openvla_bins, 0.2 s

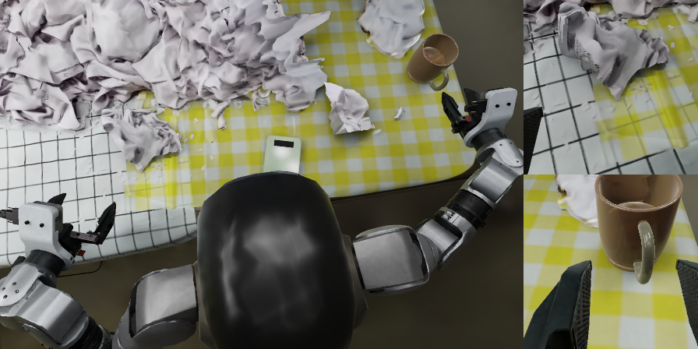R 383 -157 681, -17 -83 53, 98 -17 6, 41. L -289 45 572, 14 -68 72, 99 17 -4, 82. Camera 755, 0 -20 -98

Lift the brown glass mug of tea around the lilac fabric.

128 127 130 126 128 128 128 128 128 128 128 128 128 255
